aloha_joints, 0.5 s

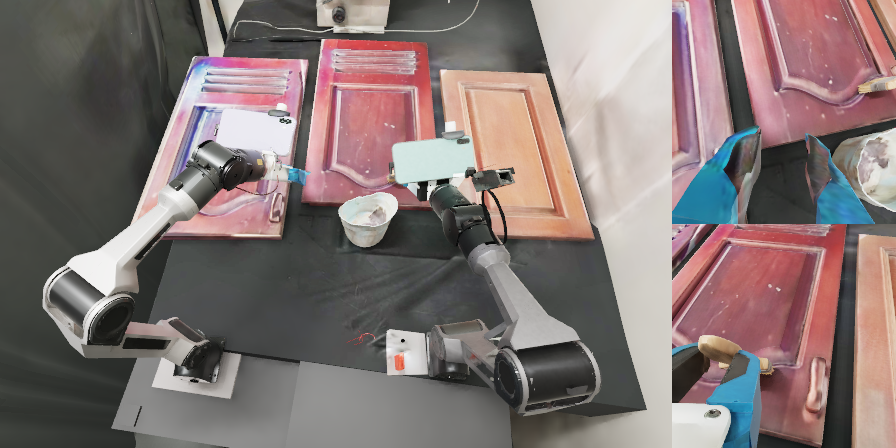R joints 12 62 -36 2 11 136, 385 -209 162, 83 8 -55, 10 -99 0, 25. L joints -28 81 -71 6 46 115, 373 52 168, 55 -34 -76, -30 -93 20, 29. Camera -160 -35 883, 48 0 -88, -1 -100 -1
[-0.491, 1.407, -1.237, 0.109, 0.797, 2.009, 0.21, 0.203, 1.087, -0.625, 0.042, 0.187, 2.373, 0.18]

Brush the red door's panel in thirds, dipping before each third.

[-0.491, 1.407, -1.237, 0.109, 0.797, 2.009, 0.22, 0.192, 1.165, -0.665, 0.086, 0.168, 2.322, 0.00]
